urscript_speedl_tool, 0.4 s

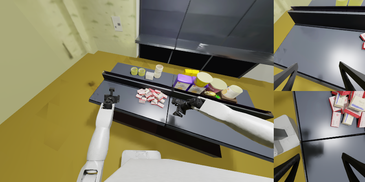R 341 729 314, -34 93 16, 44 0 90, 89. L -226 718 452, -6 61 79, 99 14 -3, 89. Base. Camera 896, 0 82 58, 100 0 0

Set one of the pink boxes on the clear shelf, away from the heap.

speedl(in_tool([0.000, 0.000, 0.000, 0.00, 0.00, 0.00]), a=5) # right
rq_move(2) # right
speedl(in_tool([0.000, 0.000, 0.000, 0.00, 0.00, 0.00]), a=5) # left
rq_move(3) # left
set_base([0.045, 0.023, 0.048])
